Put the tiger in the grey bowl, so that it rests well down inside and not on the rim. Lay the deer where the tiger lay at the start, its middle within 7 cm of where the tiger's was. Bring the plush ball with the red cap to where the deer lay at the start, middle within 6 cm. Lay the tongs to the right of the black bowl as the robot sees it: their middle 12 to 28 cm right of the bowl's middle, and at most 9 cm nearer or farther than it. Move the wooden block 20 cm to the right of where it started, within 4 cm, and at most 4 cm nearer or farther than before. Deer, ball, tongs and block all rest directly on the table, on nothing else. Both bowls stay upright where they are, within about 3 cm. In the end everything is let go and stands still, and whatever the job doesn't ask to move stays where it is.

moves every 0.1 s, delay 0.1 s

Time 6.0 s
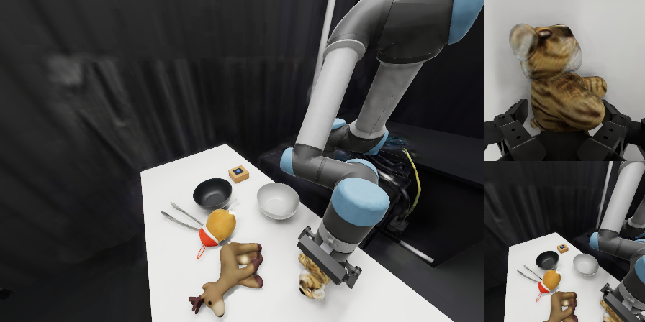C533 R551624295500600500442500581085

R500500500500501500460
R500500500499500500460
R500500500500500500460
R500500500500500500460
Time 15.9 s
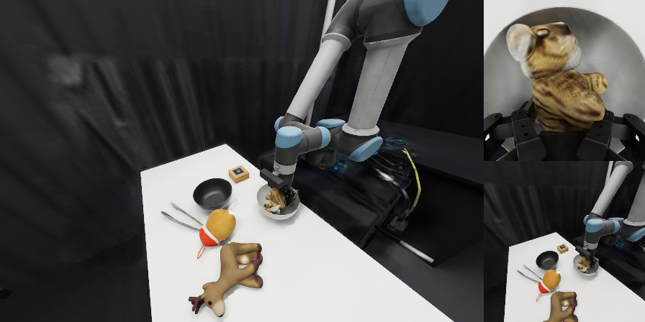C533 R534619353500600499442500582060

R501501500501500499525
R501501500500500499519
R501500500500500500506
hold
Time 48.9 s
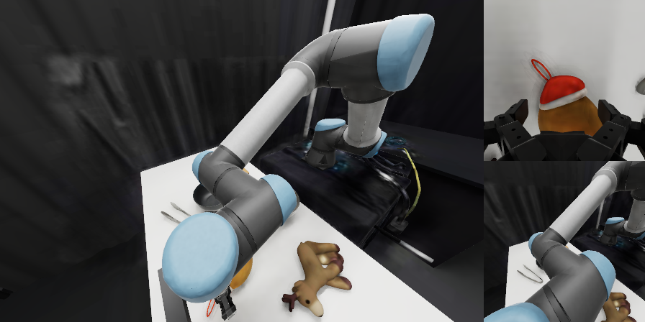C533 R478610284488597521449476582085

R499498499
hold
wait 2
R491500506499504500500
R470502524496516500500
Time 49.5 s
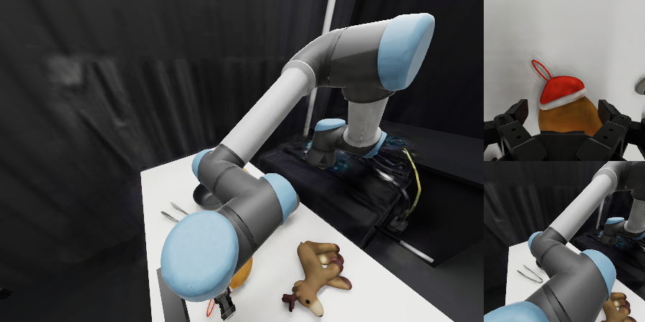C533 R478609284488597521449476583085

R442505550492531500500
R420508577489545500500
R409509596487553500500
R410509607487555499500
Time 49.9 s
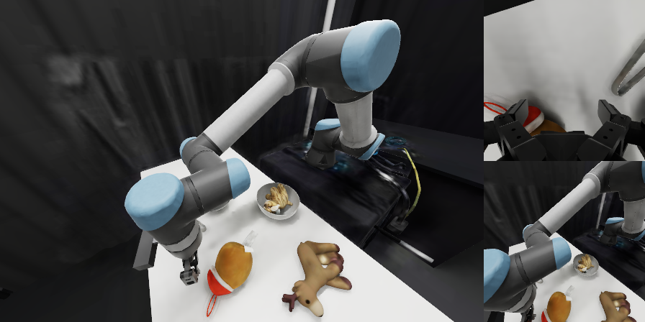C533 R453610307495599512495487599085

R421508605488552499500
R439507592491543499500
R462506563494529499500
R483505530497513499500
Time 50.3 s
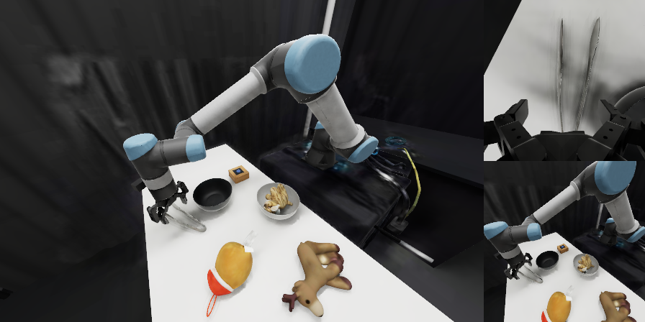C533 R429611340500600501549500587085

R496505508499503500500
R500505501
R500505501
R500503501
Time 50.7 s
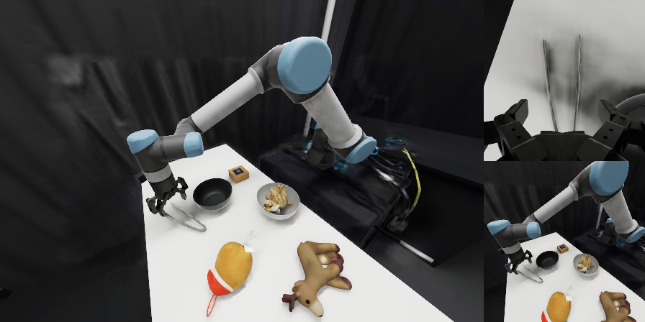C533 R428611342499600500551501586085

R501504501
R501503501
R500502501
hold
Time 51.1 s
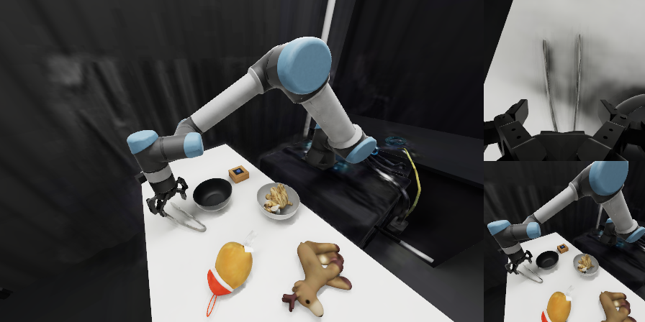C533 R428612342500600500551501586085

hold
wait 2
R497505502500500500492
R493510503500499500492
R490512504500499500493
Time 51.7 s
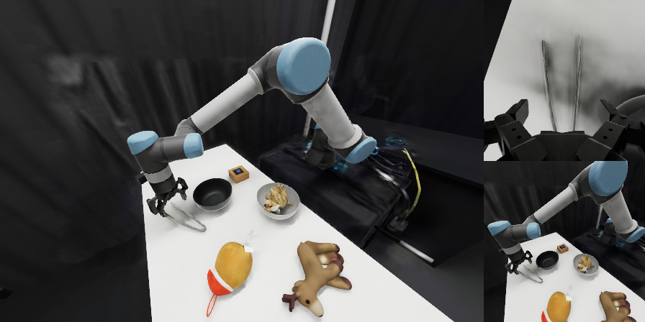C533 R427613342500600500551500586081

R491509503
R495508501
R498509500
R499510500
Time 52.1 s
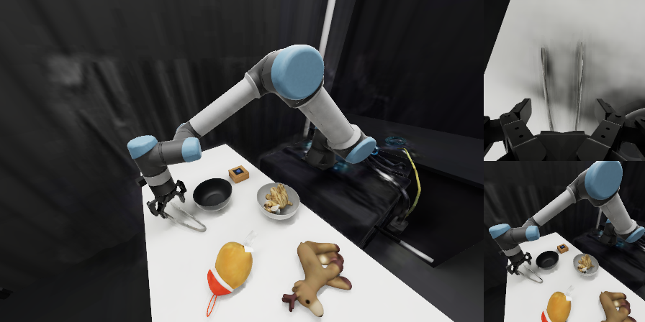C533 R425617343500600500550500587077

R500510500
R500509500
R500509500
R501508500
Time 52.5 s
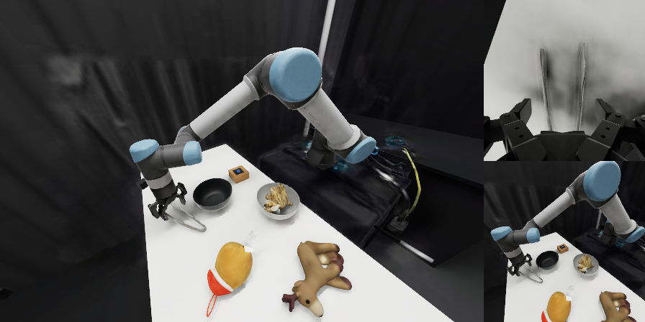C533 R425620343500600500550500587077

R501508500
R501507500
R500507500
R501506500
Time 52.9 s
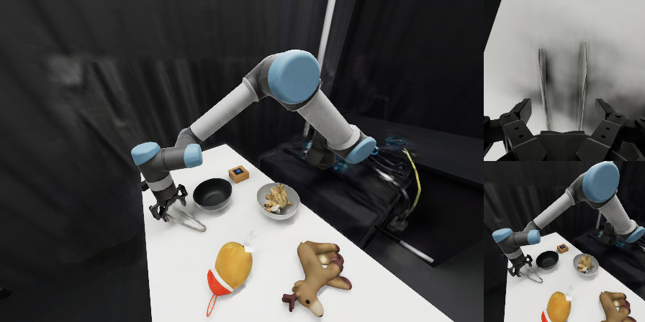C533 R425623343500600500550500587077

R501505500
R501504500
R501505500
R501505500
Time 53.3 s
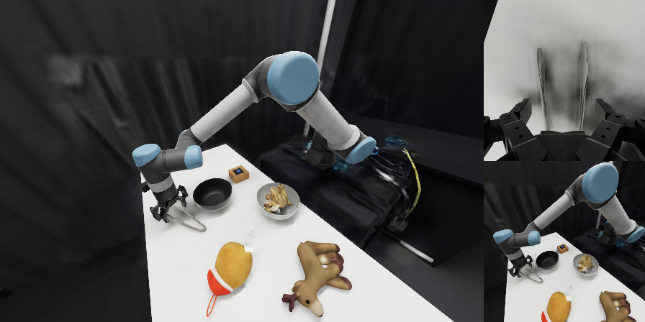C533 R425624343500600500550500587077

R501504500
R501504500
R501504500
R501504500
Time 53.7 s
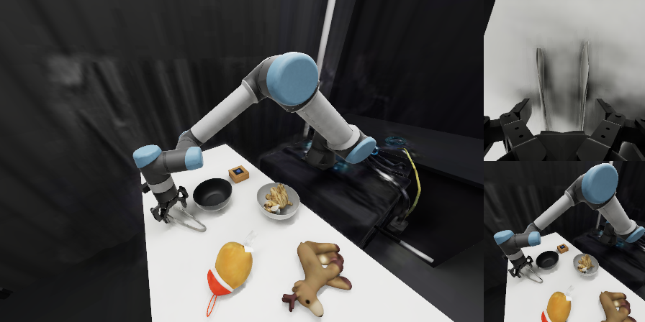C533 R425625343500600500550500587077

R501504500
R501504500
R501504500
R501504500
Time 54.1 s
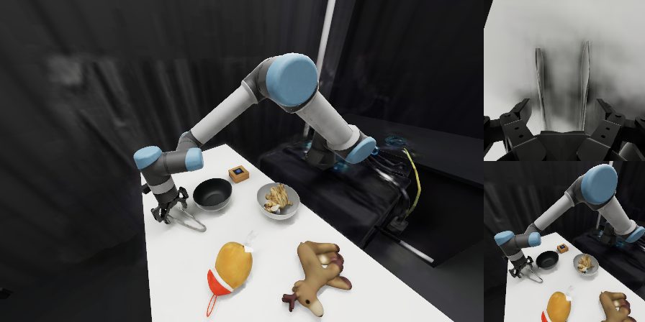C533 R425626343500600500550500587077

R501504500
R500503500
hold
hold
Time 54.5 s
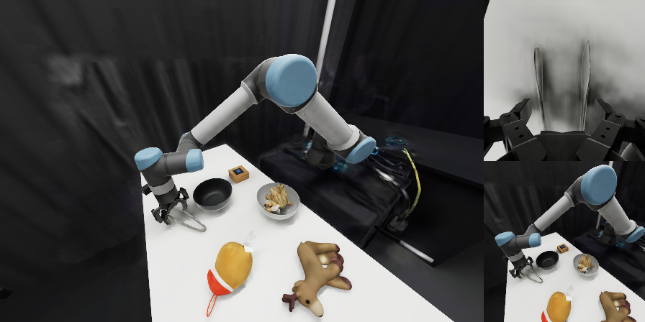C533 R425627343500600500550500587077

hold
hold
R500500500500500500460
R500500500500500500460
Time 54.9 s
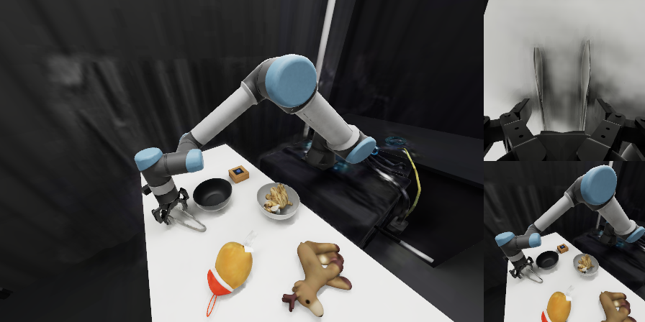C533 R425627343500600500550500587076

R500500500500500500460
R500500500500500500460
R500500500500500500460
R500500500500500500460
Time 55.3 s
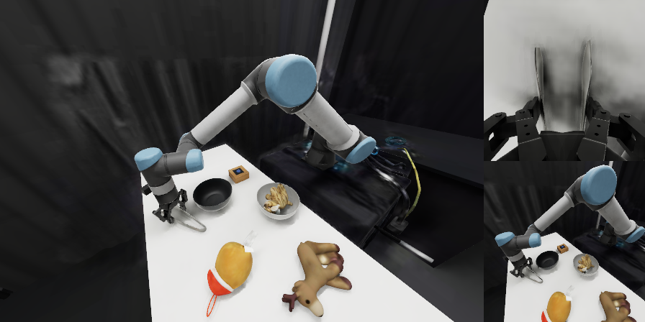C533 R425627343500600500550500587054

R500500500500500500460
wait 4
R500494500
R500488500
R500482500
R499480499
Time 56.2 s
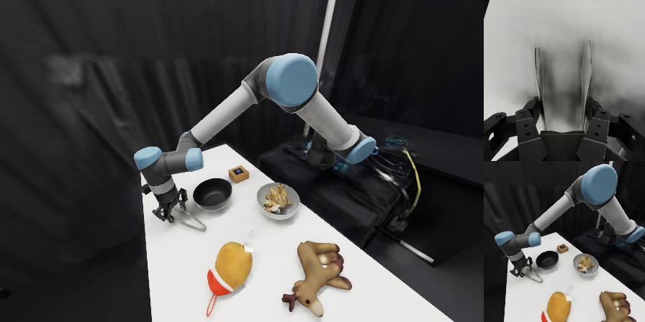C533 R425625343500600500550500587054

R498478499
R498478499
R498477499
R498478499
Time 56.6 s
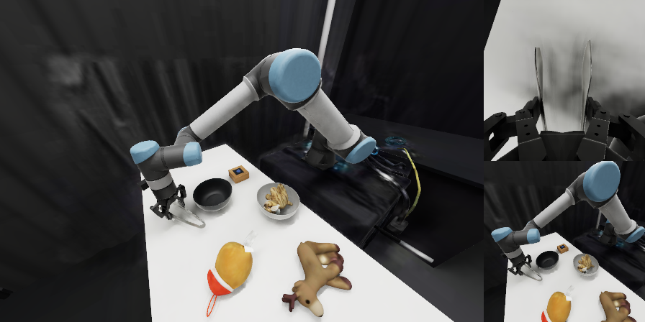C533 R425620343501600500550500587054

R498477499
R498477499
R498476499
R498476499
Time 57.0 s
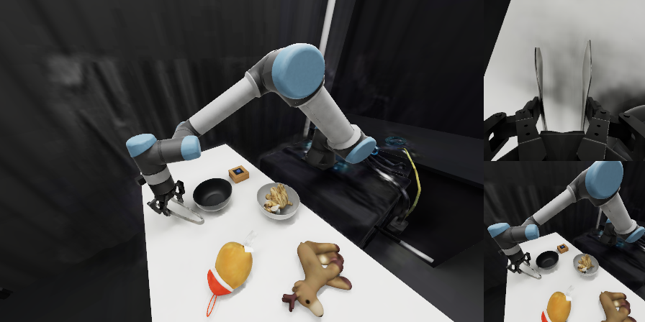C533 R425614343501600500550500587054

R498476499
R498477499
R498477499
R498477499
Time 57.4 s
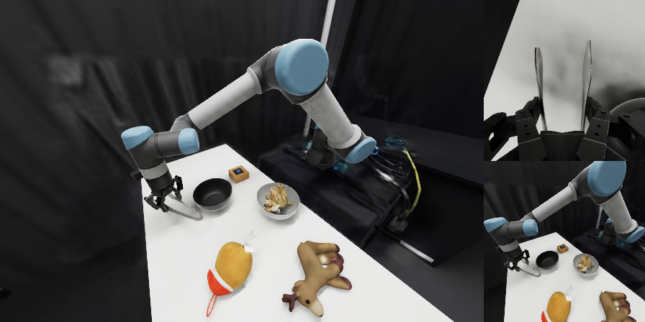C533 R425608343501600500550500587054

R498482499
R499489499
R499493499
R499493499
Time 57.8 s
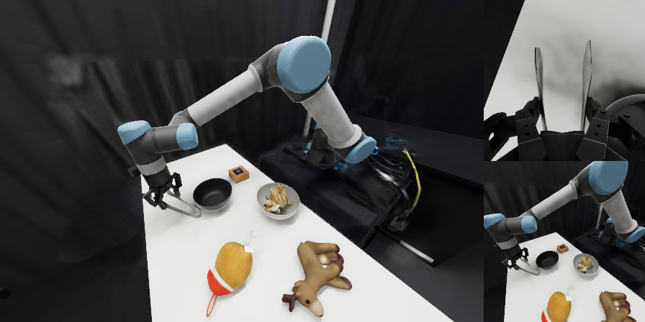C533 R425605343501600500550500587054

R499494499
R499494499
R499495500
R499497500
hold
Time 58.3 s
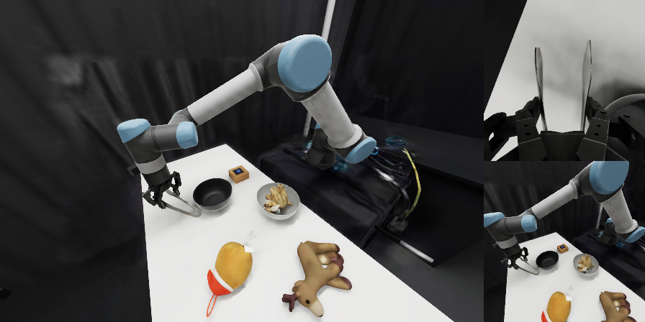C533 R425604343500600500550500587054

hold
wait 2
R497500521
R491502572
R491505635
